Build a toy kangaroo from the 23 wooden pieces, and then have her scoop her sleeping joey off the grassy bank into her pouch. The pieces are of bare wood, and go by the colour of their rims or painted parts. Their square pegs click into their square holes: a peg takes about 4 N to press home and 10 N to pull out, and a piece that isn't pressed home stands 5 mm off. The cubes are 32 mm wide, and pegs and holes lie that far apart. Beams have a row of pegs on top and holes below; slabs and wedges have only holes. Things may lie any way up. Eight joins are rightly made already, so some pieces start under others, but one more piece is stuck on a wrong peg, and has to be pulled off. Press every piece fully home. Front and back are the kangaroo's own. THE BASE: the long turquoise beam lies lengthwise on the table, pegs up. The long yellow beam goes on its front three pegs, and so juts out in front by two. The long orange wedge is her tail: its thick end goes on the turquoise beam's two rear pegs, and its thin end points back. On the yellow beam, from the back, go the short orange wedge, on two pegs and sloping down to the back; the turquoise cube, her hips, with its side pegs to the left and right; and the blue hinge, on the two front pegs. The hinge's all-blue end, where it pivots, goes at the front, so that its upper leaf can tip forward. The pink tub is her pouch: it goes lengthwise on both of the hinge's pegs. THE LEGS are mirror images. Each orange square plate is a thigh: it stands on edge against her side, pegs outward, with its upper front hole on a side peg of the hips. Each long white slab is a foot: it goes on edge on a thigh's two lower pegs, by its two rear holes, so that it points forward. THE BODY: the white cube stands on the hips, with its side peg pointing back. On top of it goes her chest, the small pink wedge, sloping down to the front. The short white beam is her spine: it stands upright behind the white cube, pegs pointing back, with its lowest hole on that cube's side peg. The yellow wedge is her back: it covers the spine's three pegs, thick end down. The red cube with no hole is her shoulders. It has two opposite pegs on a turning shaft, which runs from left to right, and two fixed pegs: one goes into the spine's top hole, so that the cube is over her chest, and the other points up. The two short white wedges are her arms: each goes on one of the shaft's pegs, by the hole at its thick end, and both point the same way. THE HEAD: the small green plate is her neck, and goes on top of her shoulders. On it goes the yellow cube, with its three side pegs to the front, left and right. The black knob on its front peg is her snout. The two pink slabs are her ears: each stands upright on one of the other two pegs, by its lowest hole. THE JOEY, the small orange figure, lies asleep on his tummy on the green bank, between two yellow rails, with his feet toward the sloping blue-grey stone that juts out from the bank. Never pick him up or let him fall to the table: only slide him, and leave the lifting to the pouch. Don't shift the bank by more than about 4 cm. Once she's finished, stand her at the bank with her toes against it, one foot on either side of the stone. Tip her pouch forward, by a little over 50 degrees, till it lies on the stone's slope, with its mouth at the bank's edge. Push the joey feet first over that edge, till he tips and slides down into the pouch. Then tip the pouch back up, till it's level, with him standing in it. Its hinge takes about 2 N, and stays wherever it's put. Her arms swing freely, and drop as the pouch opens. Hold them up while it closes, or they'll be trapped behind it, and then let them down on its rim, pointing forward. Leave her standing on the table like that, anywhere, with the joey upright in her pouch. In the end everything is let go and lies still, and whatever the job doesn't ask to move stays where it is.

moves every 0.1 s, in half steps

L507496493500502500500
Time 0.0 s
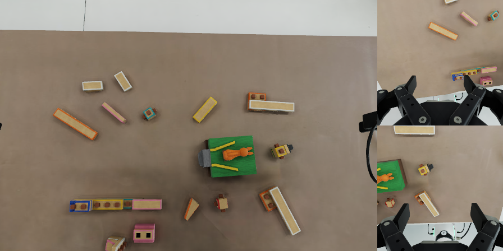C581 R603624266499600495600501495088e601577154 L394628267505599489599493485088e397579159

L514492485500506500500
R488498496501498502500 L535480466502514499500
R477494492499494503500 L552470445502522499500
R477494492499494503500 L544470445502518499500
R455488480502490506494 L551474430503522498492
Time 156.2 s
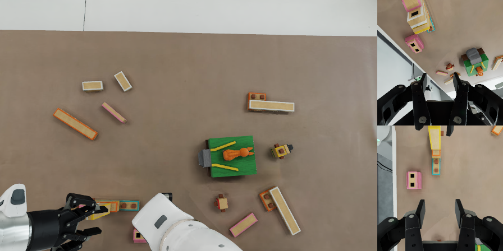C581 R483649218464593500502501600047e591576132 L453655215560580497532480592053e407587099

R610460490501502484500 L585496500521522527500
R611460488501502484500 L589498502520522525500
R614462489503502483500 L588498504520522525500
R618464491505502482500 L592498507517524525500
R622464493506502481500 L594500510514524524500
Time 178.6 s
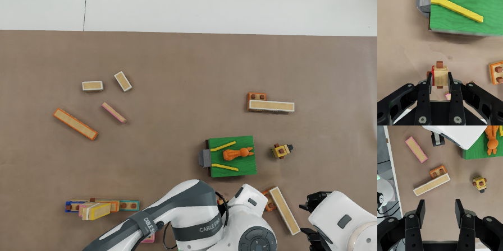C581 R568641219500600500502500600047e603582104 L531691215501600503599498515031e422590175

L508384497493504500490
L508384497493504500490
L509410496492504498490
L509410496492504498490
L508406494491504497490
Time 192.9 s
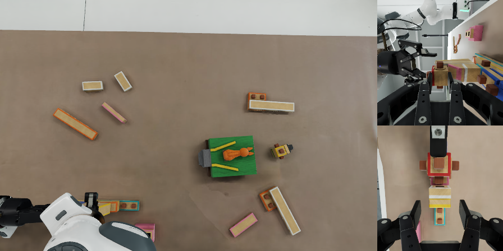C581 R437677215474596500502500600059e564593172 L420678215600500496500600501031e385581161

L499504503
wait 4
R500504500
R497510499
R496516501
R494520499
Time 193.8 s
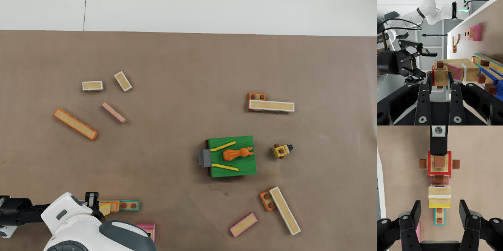C581 R437678215474597500502500600059e563594172 L420679215600501497500600501031e385581161

R492522498
R490518500
R490514500
R488512501
R490508502
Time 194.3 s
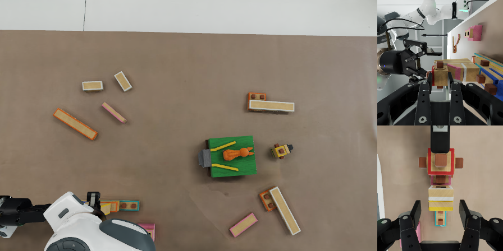C581 R437681215476597499502501600059e563595173 L420679215600501497500600501031e385581161

R490504502
R490502502
R490500502
R491502501
R496502501
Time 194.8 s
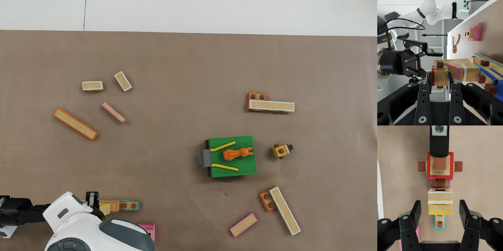C581 R436681215474597500502501600059e562595173 L420679215600501497500600501031e385581161

hold
hold
R501500502500500500460
R502500499500500500460
R502500499500500500460
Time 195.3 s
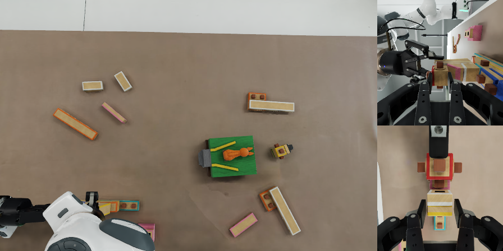C581 R435682215474597500502500600038e562595173 L420679215600501497499600501031e385581161

R502500499500500500460
R502500499500500500469
R502500499500500500469
R502500499500500500469
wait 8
L501500502
L503500501498498501490
L504500502
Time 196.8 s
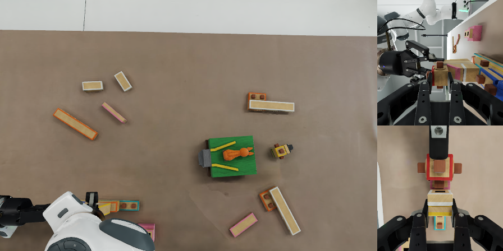C581 R435682215474597500502500600032e562595173 L420679215600501496499600501031e385581161

L506498501
L504498499
L504496499
L503496501
L503496501
L503496501
L503496501
L503496501
L504496499
L504496499
L503498498
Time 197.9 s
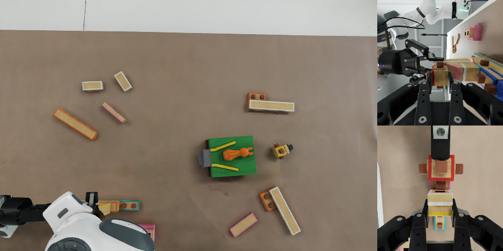C581 R435682215474596500502500600032e562595173 L420679216600501497499600500031e385581161

L503498498
L503498498
hold
hold
L502500499
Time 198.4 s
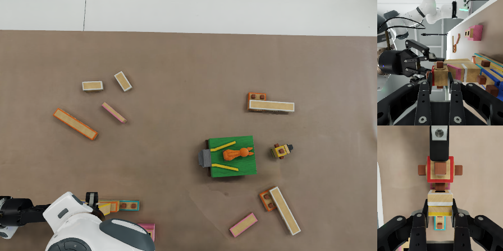C581 R435682215474596500502500600032e562595173 L420679215600501497499600500031e385580160

L504500499
L504500499
L506500501
L506500501
L507500500
L510500500
L513500498
L516500499
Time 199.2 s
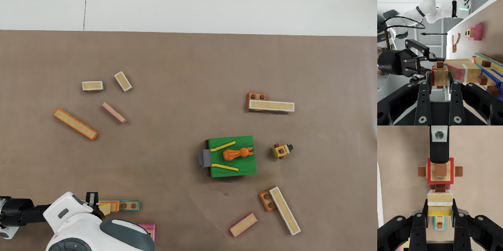C581 R436682215474597500502500600032e562595173 L421679216600501498499600500031e386580159

L516500499
L514500500
L513500498
L512500499
L512500499
L512500499
L512500499
L512500499
R496498501 L510502498
R494496502 L512506496
R494496502 L511508495
R492494503501500502490 L511510495
R491494504 L510512493
R491492504 L509516492
R489492505 L509516492
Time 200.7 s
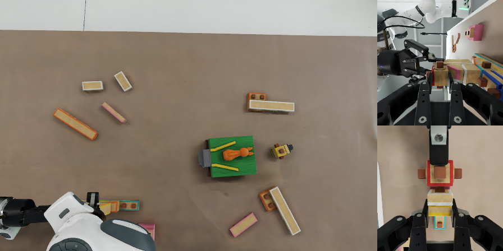C581 R436682215474597500502500600032e562595173 L422679215600501498499600500031e386580159

R487490506 L504516492500502500490
R487490506 L503516491
R487490506 L503516491
R487490506 L503516491
R487490506 L503516491
R487490506 L503516491
R487490506 L503516491
R487490506 L503516491
R487490506 L503516491
R489492505 L502516492
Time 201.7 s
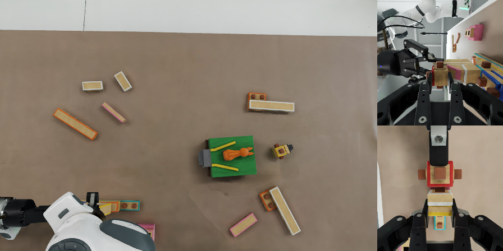C581 R436682215474597500502500600032e562595173 L422679215600501499499600500031e386580159

R489492505 L502516492
R482494503501500504490 L509514492
R477494499500500507490 L516512491500506500490
R472496495500500507490 L525508490501508497490
R470496492500500507490 L532506490501508497490
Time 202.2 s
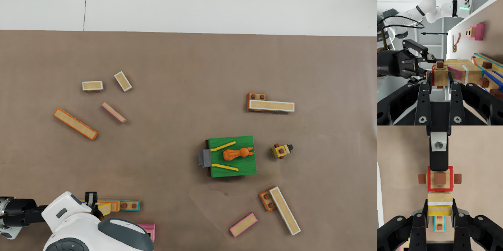C581 R435681215474597500502500600032e562595173 L423679216600501498499600500031e386580159

R473498492500500507490 L535504490501508497490
R473498492500500507490 L539500490501508497490
R473498492498500508490 L539502490500508493490
R472498491498500508490 L538502488499508488490
R470498489500500510490 L537502487499506491490
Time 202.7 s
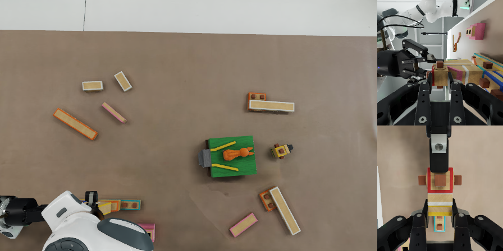C581 R435681216475597501502500600032e562595173 L424679216600501499499600500031e386580159

R470498489500500510490 L536502485501502494490
R469498487500500510490 L536500485500504500490
R469498487500500510490 L535500483501506504490
R469498487500500510490 L534500486501510504490
R469498487500500510490 L534500486501516502490
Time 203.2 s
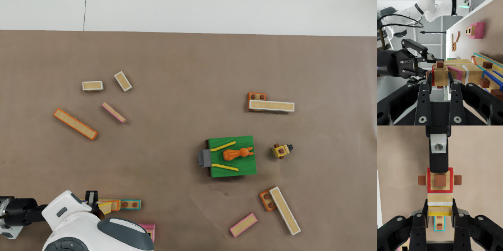C581 R436681216475597501502500600032e562595173 L424679216600502500498600500031e387580158

R468498486500500510490 L534500486499518496490
R467498484500500510490 L533502484500520490490
R467498484500498510490 L532502483498516487490
R467498484500498510490 L533504482499512484490
R473498485498498508490 L526504485500510486490
R478500486498500508490 L520502486499508488490
R482500488498500508490 L515502487500508490490
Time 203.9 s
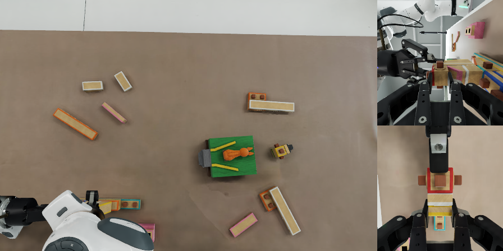C581 R436681216475597501502500600032e562595173 L424679217600502499498600500031e387580158

R488500489499500506490 L509502489500508493490
R493502490 L503502491501506494490
R496502491499500503490 L499502491499506496490
R496502491 L499502491501506497490
R498502490 L499502491501506497490
R498502490 L499502491501506497490
R498502490 L499502491501506497490
R498502490 L499502491501506497490
R498502490 L499502491501506497490
R498502490 L499502491501506497490
R498502490 L499502491501506497490
R503504493 L494502495501504497490
R508504497500500500490 L489502498502502499490
R510504498 L487502499
R510504498 L487502499
R510504498 L487502499
R510504498 L487502499
R510504498 L487502499
R510504498 L487502499
R510504498 L487502499
R510504498 L489502498
R512504496 L489502498
R514504495 L491502497
R514504495 L492502496
